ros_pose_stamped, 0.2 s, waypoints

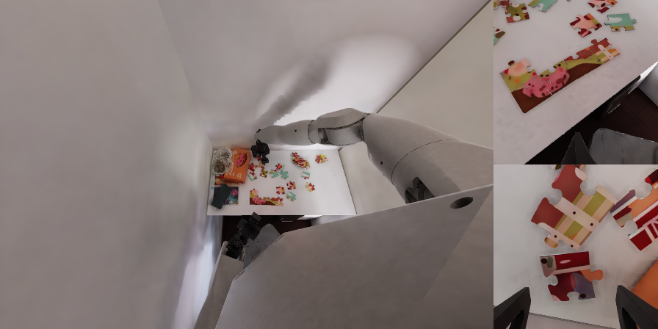R 541 -381 49, -1 -1 -100, 41 91 -1, 62. L 238 -92 136, 20 -75 -63, -97 -25 -1, 0. Base. Head -38 65. Camera 183 7 983, 35 -27 -90, -62 -79 0
right_pose: {position: {x: 0.5410, y: -0.3813, z: 0.0489}, orientation: {x: -0.208, y: -0.978, z: 0.006, w: 0.004}}
right_gripper: {position: 0.0615}
left_pose: {position: {x: 0.2376, y: -0.0921, z: 0.1359}, orientation: {x: 0.712, y: -0.554, z: 0.342, w: 0.262}}
left_gripper: {position: 0.0000}
base: {forward: 0.0000, left: 0.0000, turn_left: 0.000}
head: {pan: -0.668, tilt: 1.130}

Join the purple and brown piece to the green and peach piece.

right_pose: {position: {x: 0.5484, y: -0.3900, z: 0.0357}, orientation: {x: -0.190, y: -0.982, z: 0.006, w: 0.003}}
right_gripper: {position: 0.0611}
left_pose: {position: {x: 0.2376, y: -0.0918, z: 0.1355}, orientation: {x: 0.713, y: -0.554, z: 0.341, w: 0.261}}
base: {forward: -0.0001, left: 0.0000, turn_left: 0.000}
head: {pan: -0.668, tilt: 1.127}
